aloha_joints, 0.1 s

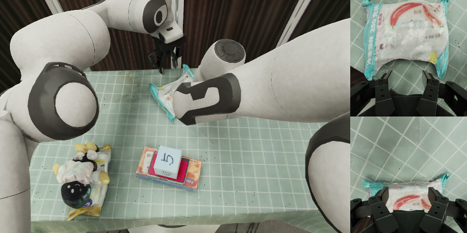R joints 7 24 12 -128 3 166 113, 574 -47 82, 22 16 -96, -59 81 0, 67. L joints 7 64 -35 -56 23 105 78, 723 60 82, -17 -12 -98, -59 81 0, 50. Camera 133 -2 756, 48 3 -88, 6 -100 0
[0.115, 1.120, -0.613, -0.983, 0.405, 1.840, 1.361, 0.59, 0.118, 0.412, 0.206, -2.229, 0.054, 2.892, 1.975, 0.79]

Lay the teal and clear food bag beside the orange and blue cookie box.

[0.117, 1.153, -0.602, -1.006, 0.413, 1.897, 1.351, 0.59, 0.121, 0.493, 0.199, -2.209, 0.040, 2.956, 1.959, 0.59]
